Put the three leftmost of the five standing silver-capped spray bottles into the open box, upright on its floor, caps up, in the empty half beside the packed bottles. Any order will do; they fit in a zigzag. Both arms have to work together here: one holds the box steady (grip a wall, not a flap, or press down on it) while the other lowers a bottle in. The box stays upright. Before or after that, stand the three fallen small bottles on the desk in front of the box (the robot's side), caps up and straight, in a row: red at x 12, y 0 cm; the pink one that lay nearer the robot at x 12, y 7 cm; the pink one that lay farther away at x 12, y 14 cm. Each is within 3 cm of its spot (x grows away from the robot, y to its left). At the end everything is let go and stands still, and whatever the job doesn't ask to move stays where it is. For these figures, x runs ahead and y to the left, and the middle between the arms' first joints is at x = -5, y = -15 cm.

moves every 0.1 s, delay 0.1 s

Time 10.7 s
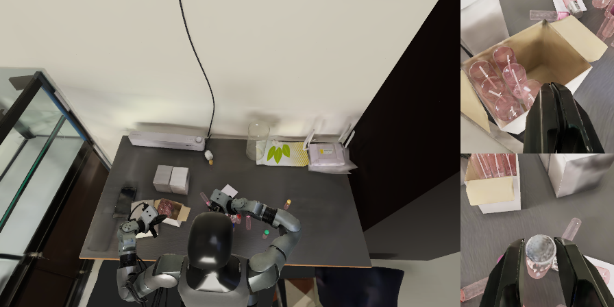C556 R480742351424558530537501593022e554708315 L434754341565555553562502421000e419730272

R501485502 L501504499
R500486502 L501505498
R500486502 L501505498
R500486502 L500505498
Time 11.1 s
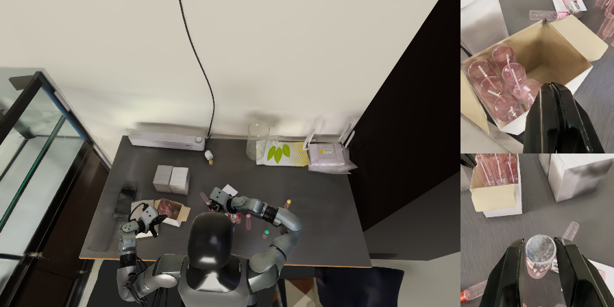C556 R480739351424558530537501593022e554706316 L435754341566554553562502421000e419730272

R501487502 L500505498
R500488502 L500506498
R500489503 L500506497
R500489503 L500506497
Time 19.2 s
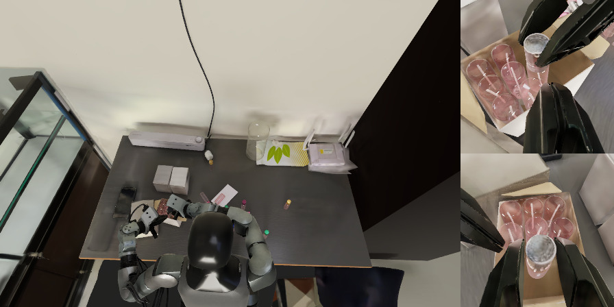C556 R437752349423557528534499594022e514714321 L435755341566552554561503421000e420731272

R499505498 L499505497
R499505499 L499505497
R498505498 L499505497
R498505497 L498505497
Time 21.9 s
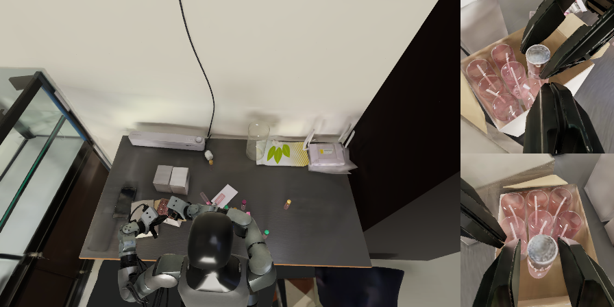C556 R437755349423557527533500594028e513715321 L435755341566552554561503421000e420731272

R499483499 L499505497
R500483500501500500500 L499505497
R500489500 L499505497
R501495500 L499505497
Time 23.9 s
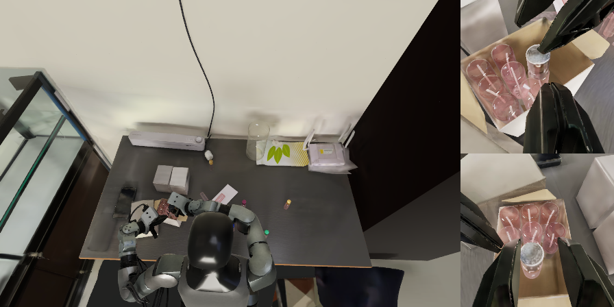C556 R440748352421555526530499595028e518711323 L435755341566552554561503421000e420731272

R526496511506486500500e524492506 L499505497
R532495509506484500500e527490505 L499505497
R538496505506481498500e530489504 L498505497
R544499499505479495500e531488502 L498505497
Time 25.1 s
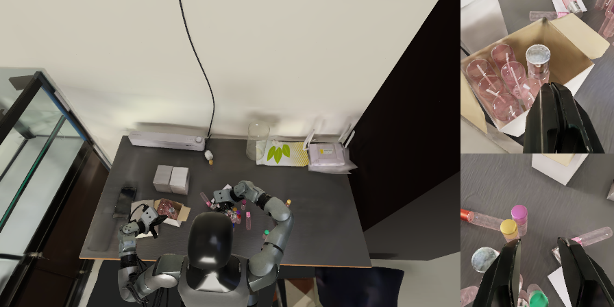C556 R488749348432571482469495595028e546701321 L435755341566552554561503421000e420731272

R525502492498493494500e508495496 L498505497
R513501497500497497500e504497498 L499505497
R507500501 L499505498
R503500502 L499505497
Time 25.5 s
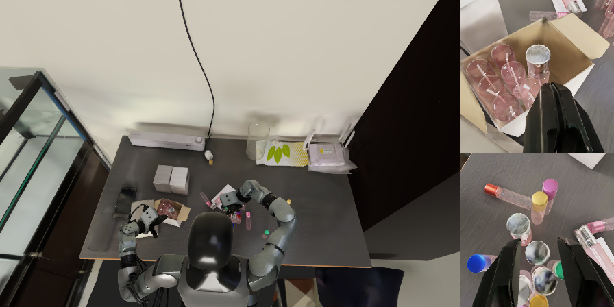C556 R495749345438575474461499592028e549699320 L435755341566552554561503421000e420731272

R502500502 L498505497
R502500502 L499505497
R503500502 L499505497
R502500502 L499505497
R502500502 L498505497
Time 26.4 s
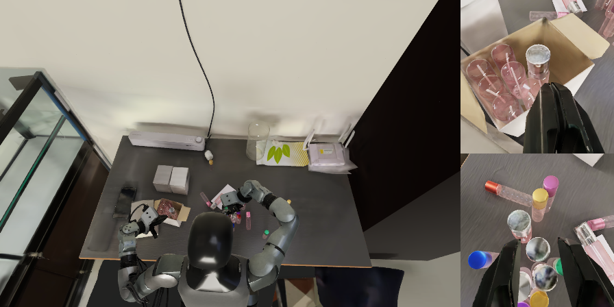C556 R496749345439575475461499592028e549699320 L435755341566552554561503421000e420731272

L499505497
L498505497
R500503500500500500504 L499505497
R500505500 L499505497
R500506500 L499505497
R500507498 L498505497
R500507498 L498505497
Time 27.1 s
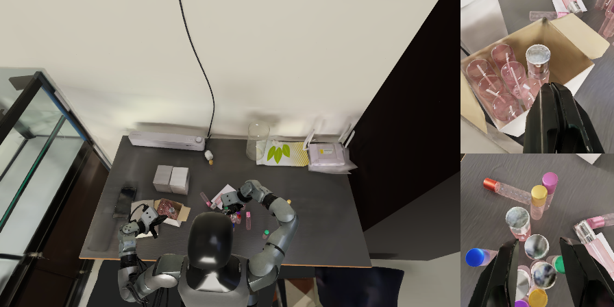C556 R496750346439575475461499592031e549699320 L435755341566552554561503421000e420731272

R499507498 L499505497
R499507498 L499505497
R499507498 L499505497
R500507498 L499505497
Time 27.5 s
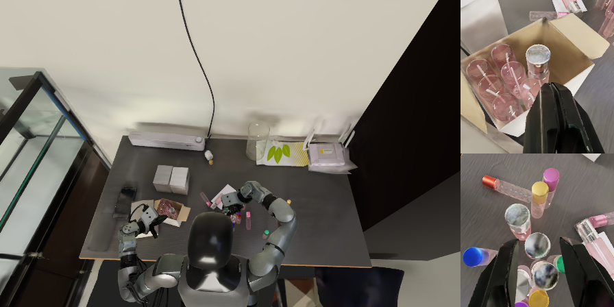C556 R496752346439575475461499592031e549700320 L435755341566552554561503421000e420731272

R499507498 L498505497
R499507498499499500500 L498505497
R499507498 L499505497
R500507498 L499505498
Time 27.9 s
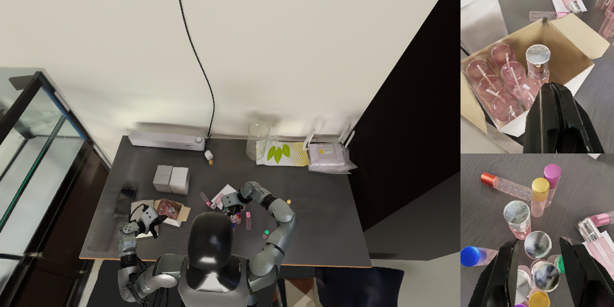C556 R496753346439575475461498592031e548701320 L435755341566552554561503421000e420731272

R500507498 L499505497
R500505497 L498505497
R500504497 L498505497
R500503497 L498505497
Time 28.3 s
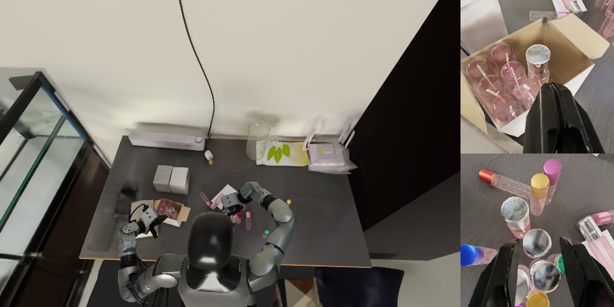C556 R497754346439575475461498592031e548702320 L435755341566552554561503421000e420731272

R500503497 L499505497
R500503497 L499505498
R499503497 L499505497
R499502498 L499505497
L499505497
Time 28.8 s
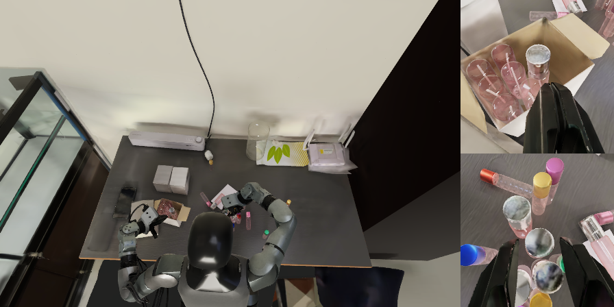C556 R497755345439575475461499592031e548702320 L435755341566552554561503421000e420731272

L498505497
L498505497
L498505497
L499505497
L499505497
R500500500500500499480 L499505497
R500500500500500499480 L498505497
R501500500500500499488 L499505497
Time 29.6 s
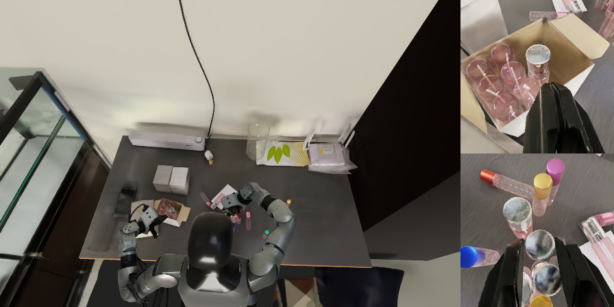C556 R496755345439575475461499592023e548702320 L435755341566552554561503421000e420731272

R501500500500500500490 L499505497
R501500500500500500490 L499505497
R501500500500500500491 L498505497
R500494500 L499505497
R500488500 L499505497
R499483500 L499505497
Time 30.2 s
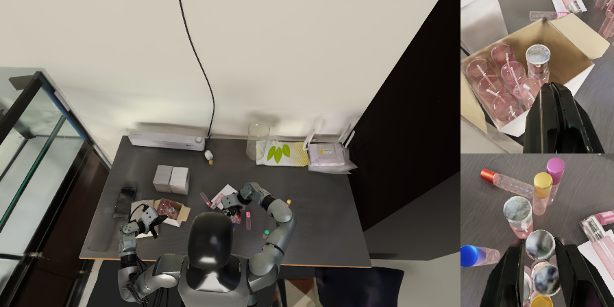C556 R497754345440576474460500592022e548701320 L435755341566552554561503421000e420731272

R498479501 L498505497
R498479501 L498505497
R497479501 L499505497
R497480501 L499505497
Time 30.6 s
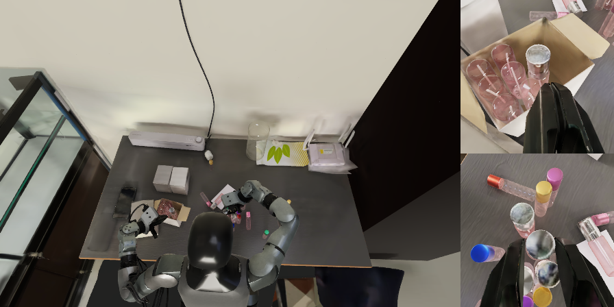C556 R497749345441576474461500592022e549698320 L435755341566552554561503421000e420731272

R496479501 L499505497
R496478501 L499505497
R497478501 L499505497
R497478501 L498505497
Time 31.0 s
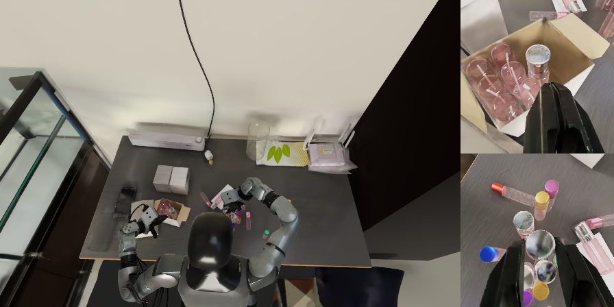C556 R497743345441576474460501592022e550695319 L435755341566552554561503421000e420731272

R497479501 L498505497
R497479501 L499505497
R497479501 L499505498
R497478501 L499505497
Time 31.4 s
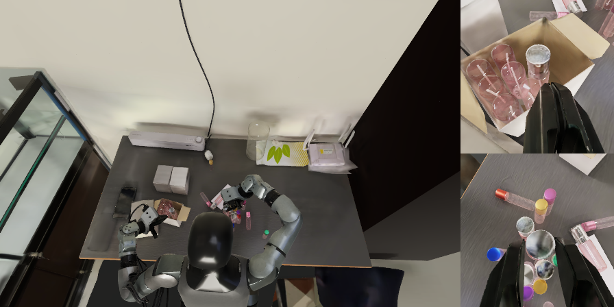C556 R497738345441576474461501592022e550692319 L435755341566552554561503421000e420731272

R497478501 L498505497
R497478501501500503490 L499505497
R497480501501500503490 L498505497
R497486501 L499505497
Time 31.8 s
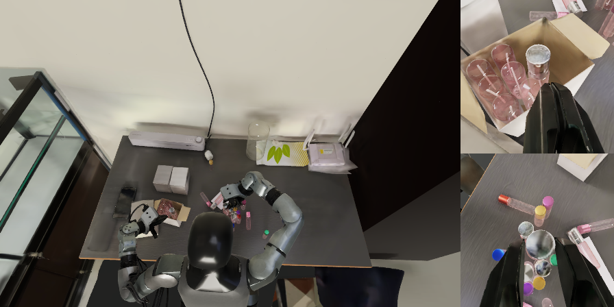C556 R497732345440576474460500592022e551689318 L435755341566552554561503421000e420731272

R497491501 L499505497
R497494501 L499505497
R497494502 L498505497
R497494502 L498505497
R498494502 L499505497
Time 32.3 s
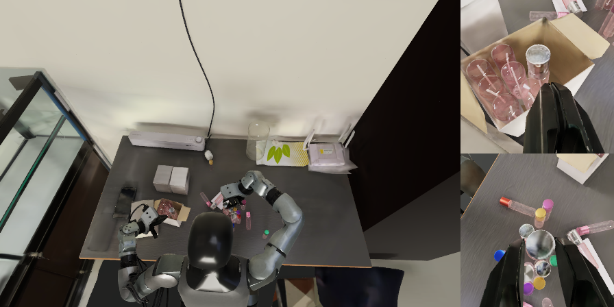C556 R497731345440576474460500592022e551689318 L435755341566552554561503421000e420731272

R498495502 L499505498
R499497501 L499505497
R500498501 L498505497
L499505497
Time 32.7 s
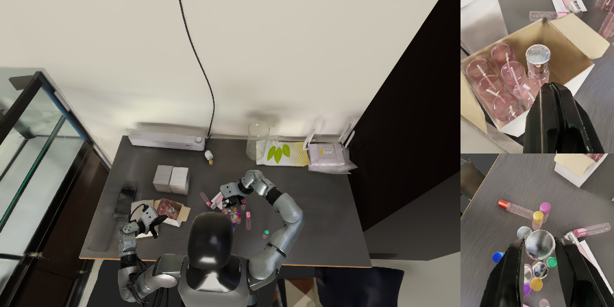C556 R496730345439575475460499592022e550688318 L435755341566552554561503421000e420731272

L499505497
L499505497
L498505497
R497499502500501501490e499500501 L498505497
R491497506501503502490e496500502 L498505497
R480494511502507505490e493501505 L499505497
R470492517503510508490e489502507 L499505498
R461488521503514510490e485502509 L499505497
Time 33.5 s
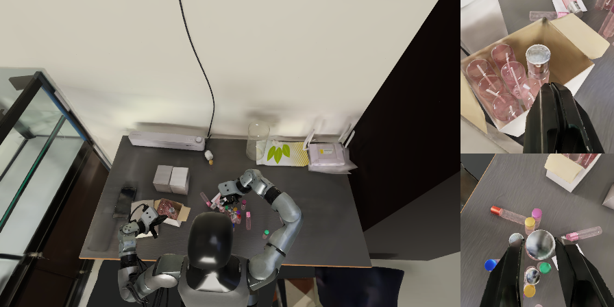C556 R491728348434572480466495594022e548689320 L435755341566552554562503421000e420731272

R455485525503517511490e481502510 L498505497
R452483527502520512490e478502511 L499505497
R451483527501522512490e475503510 L498505497
R452484526500523511490e473503509 L498505497
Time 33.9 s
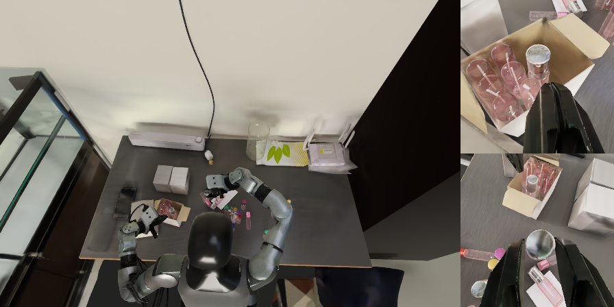C556 R474723357422563497488489599022e541690323 L435755341566552554562503421000e420731272

R454487522498524509490e470503508 L499505497
R457491518497524506490e469503507 L499505497
R461497512495523503490e468503505 L499505497
R466502505494521500490e468503503 L498505497
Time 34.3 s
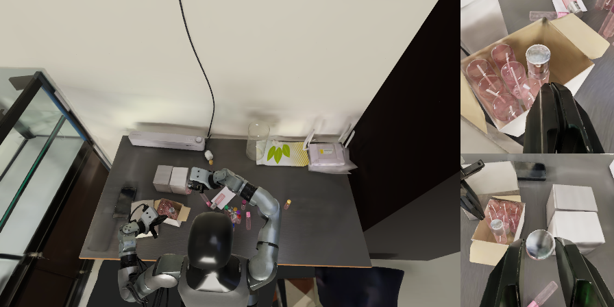C556 R458720363419556517516493598022e530691326 L435755341566552554562503421000e420731272

R471507499493519497490e469503501 L499505497
R476511493493517494490e470504499 L499505497
R481515487493514492490e471503497 L499505497
R486516484494511490490e475503496 L498505497
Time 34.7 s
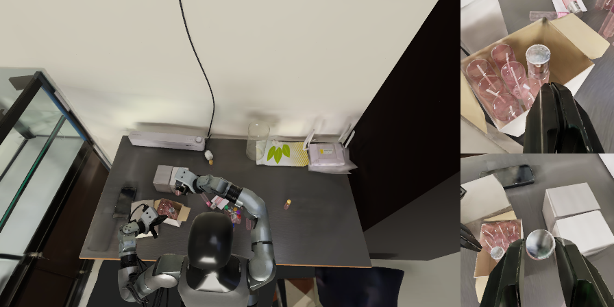C556 R448723361427562528536500593022e519692326 L435755341566552554562503421000e420731272

R490516482495508489490e477503495 L498505497
R492515481496506489490e479503495 L498505497
R496513483497504490490e484502496 L499505497
R498511486498503492490e489502496 L499505497
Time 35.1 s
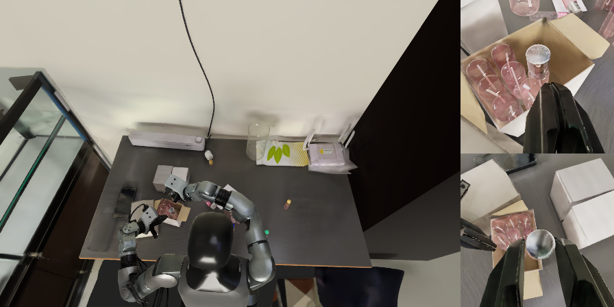C556 R444728354437572530543501590022e512693325 L435755341566552554562503421000e420731272

R500508491499501495490e493501498 L499505497
R500504495500500497490e497501499 L499505497
R500502498 L499505497
L499505497
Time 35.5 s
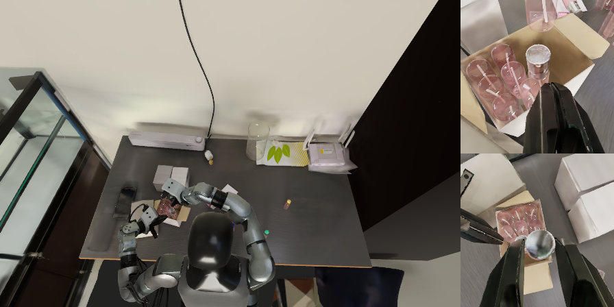C556 R444729352440575529545501589022e510693324 L435755341566552554562503421000e420731272

L498505497
R500502499 L498505497
L498505497
L499505497
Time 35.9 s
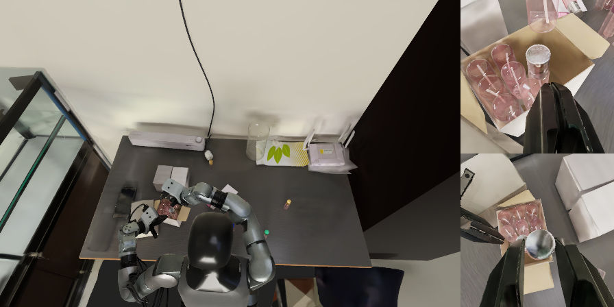C556 R444729352440575529545501589022e510693324 L435755341566552554562503421000e420731272

L499505497
L499505497
L499505497
L499505497
L498505497
L498505497
L499505497
R501507501 L499505498
R501513501 L499505497
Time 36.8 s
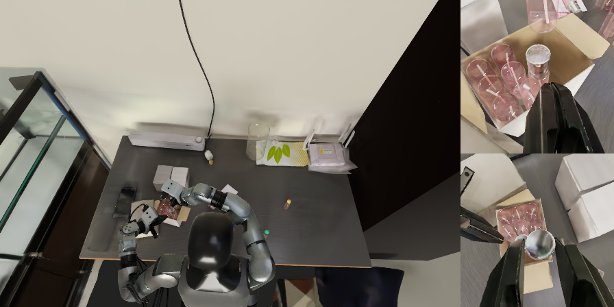C556 R444730352441575529544500590022e510694324 L435755341566552554562503421000e420731272

R501516501 L498505497
R500511500 L499505497
R499511500 L499505497
R499512501 L499505497
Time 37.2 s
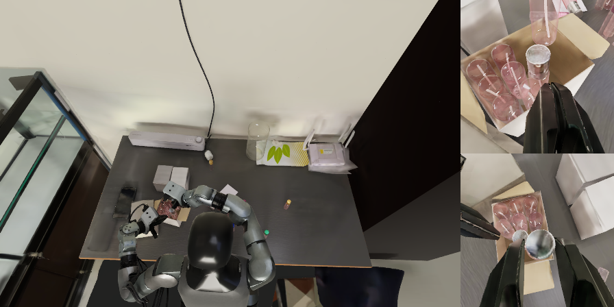C556 R445735352441575529544500590022e511697324 L435755341566552554562503421000e420731272

R499516501 L498505497
R499515500 L498505497
R499515500 L499505497
R499513499 L499505497
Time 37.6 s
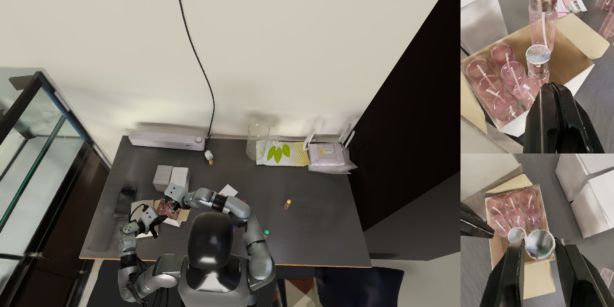C556 R445741352441575530545499589022e511700324 L435755341566552554562503421000e420731272

R498513500 L499505497
R498508499 L499505497
R498507499 L498505497
R500507501 L498505497
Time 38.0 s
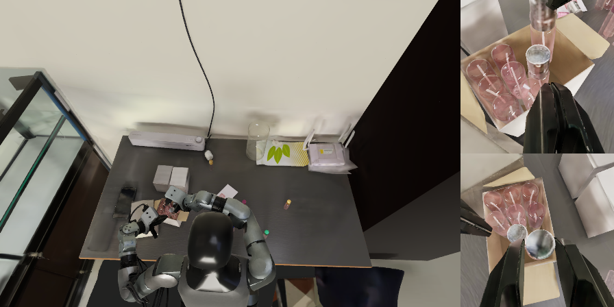C556 R445744352441575530544499590022e511702324 L435755341566552554562503421000e420731272

R500509501 L498505497
R499509500 L499505497
R499508500 L499505497
R499507500 L499505497
